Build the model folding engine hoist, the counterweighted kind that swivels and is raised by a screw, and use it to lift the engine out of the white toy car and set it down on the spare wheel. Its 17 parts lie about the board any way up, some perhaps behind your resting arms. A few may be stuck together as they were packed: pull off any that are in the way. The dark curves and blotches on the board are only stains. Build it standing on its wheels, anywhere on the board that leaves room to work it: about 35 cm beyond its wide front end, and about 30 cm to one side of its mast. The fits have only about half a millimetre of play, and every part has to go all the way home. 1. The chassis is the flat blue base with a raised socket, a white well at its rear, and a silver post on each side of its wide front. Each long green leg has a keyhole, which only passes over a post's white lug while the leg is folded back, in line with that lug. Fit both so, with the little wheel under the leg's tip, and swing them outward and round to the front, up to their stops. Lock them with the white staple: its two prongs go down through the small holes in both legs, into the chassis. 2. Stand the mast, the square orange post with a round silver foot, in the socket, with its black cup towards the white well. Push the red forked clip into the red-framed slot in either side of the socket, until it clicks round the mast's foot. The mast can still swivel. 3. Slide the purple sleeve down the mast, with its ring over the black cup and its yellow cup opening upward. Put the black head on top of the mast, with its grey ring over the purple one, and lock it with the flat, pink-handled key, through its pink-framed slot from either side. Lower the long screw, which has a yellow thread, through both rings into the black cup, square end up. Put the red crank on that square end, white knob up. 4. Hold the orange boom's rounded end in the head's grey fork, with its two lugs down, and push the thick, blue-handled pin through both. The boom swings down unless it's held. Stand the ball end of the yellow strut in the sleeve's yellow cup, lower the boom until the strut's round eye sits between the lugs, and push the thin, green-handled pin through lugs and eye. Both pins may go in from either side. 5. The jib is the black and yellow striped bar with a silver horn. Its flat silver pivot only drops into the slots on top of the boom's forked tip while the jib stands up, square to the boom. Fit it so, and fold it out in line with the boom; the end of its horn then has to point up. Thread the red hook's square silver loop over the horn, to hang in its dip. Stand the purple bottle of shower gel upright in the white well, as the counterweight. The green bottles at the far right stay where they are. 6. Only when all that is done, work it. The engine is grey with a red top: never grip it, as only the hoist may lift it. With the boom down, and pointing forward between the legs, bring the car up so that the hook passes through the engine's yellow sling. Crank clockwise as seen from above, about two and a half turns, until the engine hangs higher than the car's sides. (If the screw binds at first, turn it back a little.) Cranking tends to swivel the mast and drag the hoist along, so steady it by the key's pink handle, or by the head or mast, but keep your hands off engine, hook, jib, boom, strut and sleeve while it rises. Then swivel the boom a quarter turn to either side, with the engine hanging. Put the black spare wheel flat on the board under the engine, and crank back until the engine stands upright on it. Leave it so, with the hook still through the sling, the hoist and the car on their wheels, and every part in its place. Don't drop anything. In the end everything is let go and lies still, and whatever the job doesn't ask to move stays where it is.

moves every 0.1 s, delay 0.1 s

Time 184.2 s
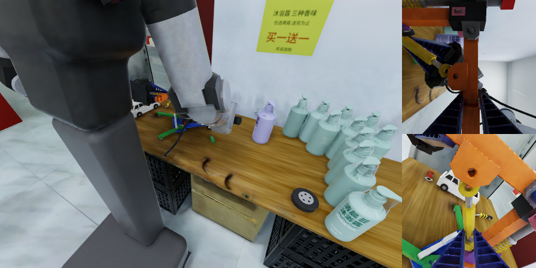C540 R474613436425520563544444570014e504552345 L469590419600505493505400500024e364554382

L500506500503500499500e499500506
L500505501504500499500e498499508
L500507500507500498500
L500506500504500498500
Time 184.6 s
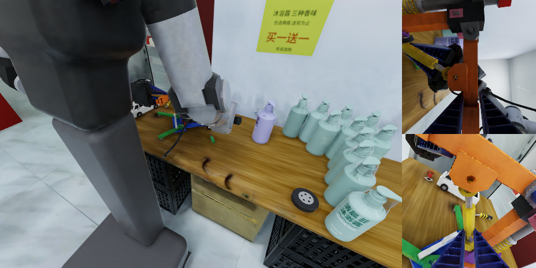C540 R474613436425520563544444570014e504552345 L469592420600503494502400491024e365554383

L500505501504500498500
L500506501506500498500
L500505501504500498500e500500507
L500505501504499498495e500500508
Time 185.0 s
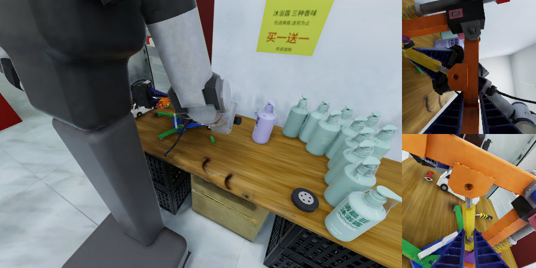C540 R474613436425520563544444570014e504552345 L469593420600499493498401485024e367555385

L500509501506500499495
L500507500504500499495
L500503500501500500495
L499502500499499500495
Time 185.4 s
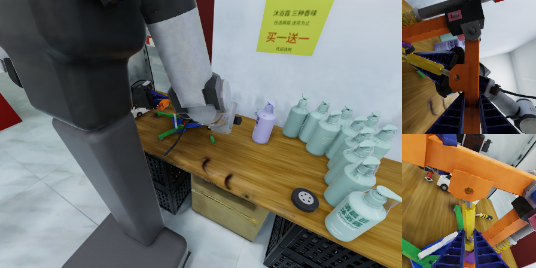C540 R474613436425520563544444570014e504552345 L469595420600498493497402478021e368555387

L499501500499499500495
L500501500500500500508
hold
hold
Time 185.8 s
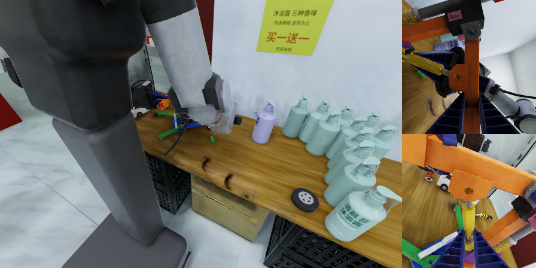C540 R474613436425520563544444570014e504552345 L469595420600498493497402478021e368555387

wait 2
R500500500500500500514
R500500500500500500510
R500500500500500500507
hold
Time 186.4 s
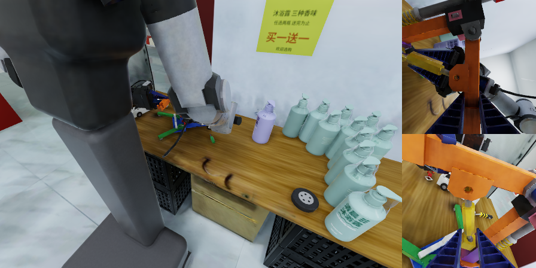C540 R475614436425520563544444570024e504552344 L469595420600498493497402479021e368555387

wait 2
R508497493
R517495485
R522495483501499498500
R520496485501498497500
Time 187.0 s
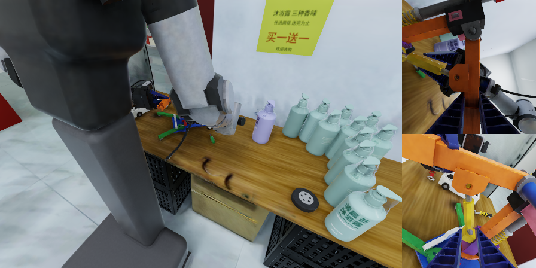C540 R480612431425520562543444571024e507551342 L469595420600498493497402479021e368555387

R522499483504491489500
R526503480507485481500
R525506483508480475500
R520507486509478473500
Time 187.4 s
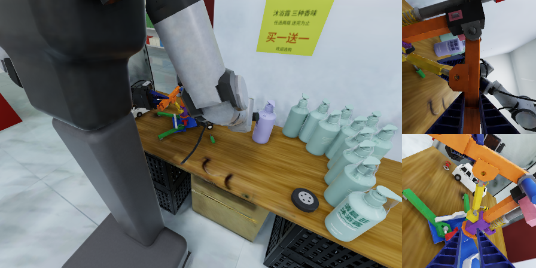C540 R489614423421535550514431571024e514548340 L469595420600498493497402479021e368555387

R519507488510477472505
R519508487510477472505
R519508487510477472506
R519508487509477472500
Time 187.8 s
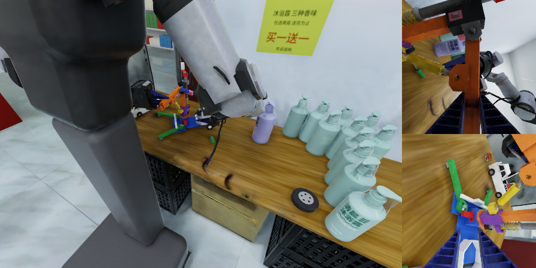C540 R498618417427561531462427557029e522544339 L469595420600498493497402479021e368555387

R519508487510477472505
R518509487510476473500
R518509486509477473500
R518508487509477472500
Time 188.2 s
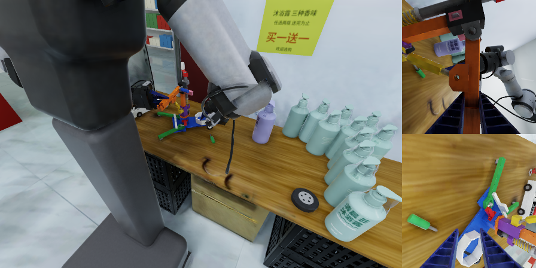C540 R507622412449584520421446527034e527540334 L469595420600498493497402479021e368555387

R517508486510476473500
R515507487510476473500
R515511487509478474500
R512514489508479476500
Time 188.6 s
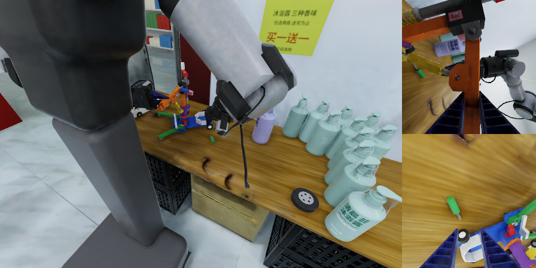C540 R515627407480596521402482491034e529538327 L469595420600498493497402479021e368555387

R508519493505485483500
R502521498503491491500e487510497
R500514500502496496500e489509499
R500505499
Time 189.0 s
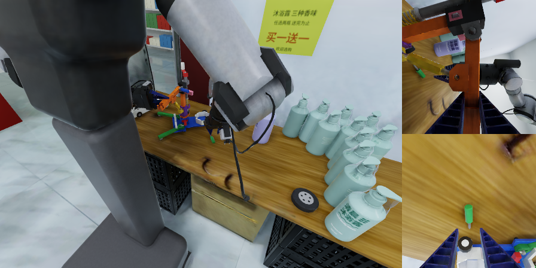C540 R517634405494597524403500475034e527540324 L469595420600498493497402479021e368555387

hold
hold
hold
R500507502
R500515504
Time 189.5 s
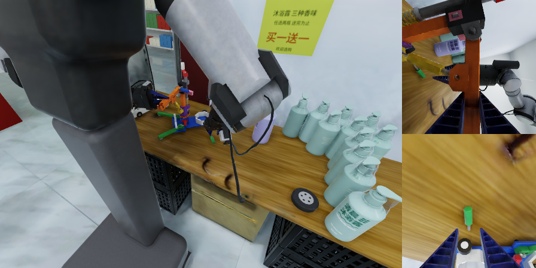C540 R518635405494597524403500476034e525541324 L469595420600498493497402479021e368555387

R498522506
R498524507
R498520505
R499515503
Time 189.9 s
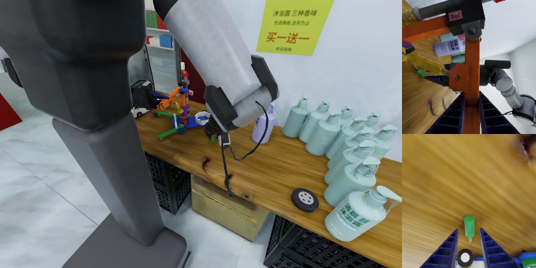C540 R518644408494597524403500476034e523543328 L469595420600498493497402479021e368555387

R499507502500500501466
R498502501500500501466
R499500501500500500480
R499500501500500500486
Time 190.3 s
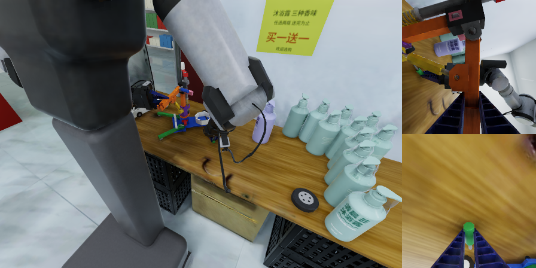C540 R518646408494597524403500476014e522544330 L469595420600498493497402479021e368555387

R499500501500500500486
R499500501500499500486
hold
hold
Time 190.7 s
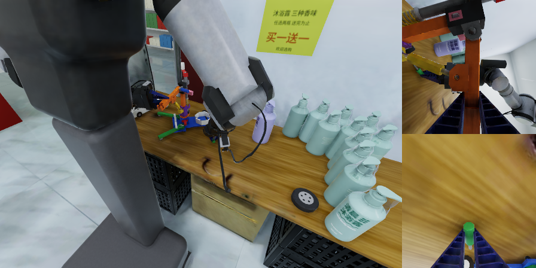C540 R517646408494597524403500475014e522544330 L469595420600498493497402479021e368555387

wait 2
R500491500
R500483500
R494474502502495499490
R489469503503491498490
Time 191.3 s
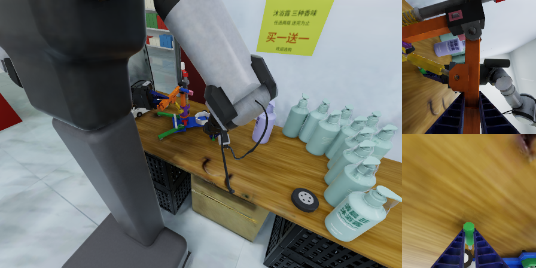C540 R516640408493597524404500473014e524542328 L469595420600498493497402479021e368555387

R476459507504481496490
R466451509505474494490
R460447511507470494490e509492499
R460446512507469494490e508494504
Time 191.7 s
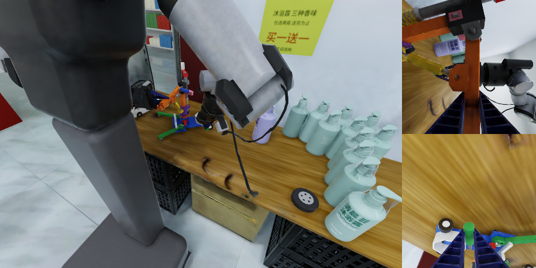C540 R504622411491596528419509443014e529538327 L469595420600498493497402479021e368555387

R462447512507471494490
R463448512507472494490
R468464511504480496490
R473477512503488498490
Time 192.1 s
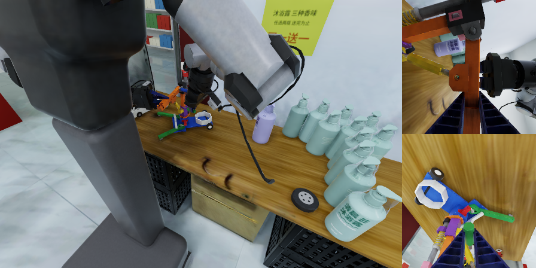C540 R491603415488594532445520419014e532536332 L469595420600498493497402479021e368555387

R482490508502495499490e493507511
R490496504e493506505
R496499502
R497499502
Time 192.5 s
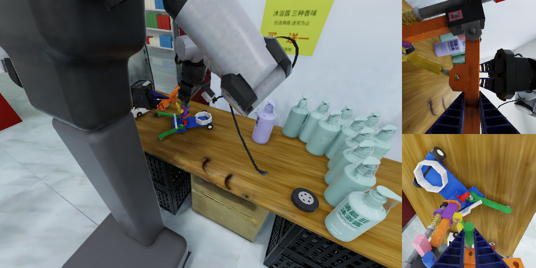C540 R486601417487594532449522417014e531538336 L469595420600498493497402479021e368555387

R498499501
hold
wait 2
R499500501500499501508
R498500501501499501500
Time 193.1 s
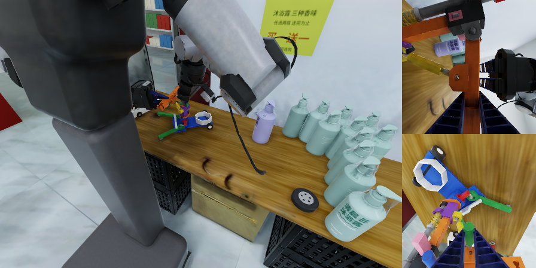C540 R485600418486594533450522416014e530538336 L469595420600498493497402479021e368555387

R499500502
R498500501
R497500501
R495500501
